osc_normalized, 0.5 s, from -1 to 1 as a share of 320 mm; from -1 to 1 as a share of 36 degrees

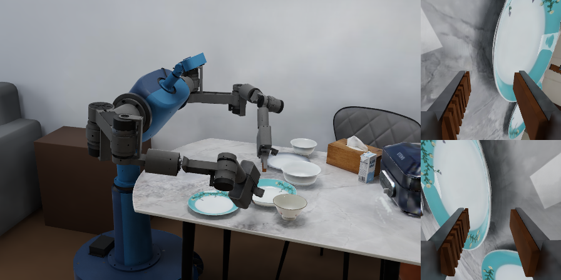R 640 -242 57, 13 67 -73, -13 -72 -68, 29. L 617 5 68, 23 -65 -73, 25 -68 69, 30. Base. Head 0 67. Camera 999 -1646 796, -33 88 -34, 94 35 0

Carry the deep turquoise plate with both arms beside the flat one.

[0.005, 0.027, -0.030, 0.000, 0.000, 0.000, 0.12, 0.012, -0.041, -0.044, 0.000, 0.000, 0.000, 0.12, 0.000, 0.000, 0.000, 0.000, 0.000]
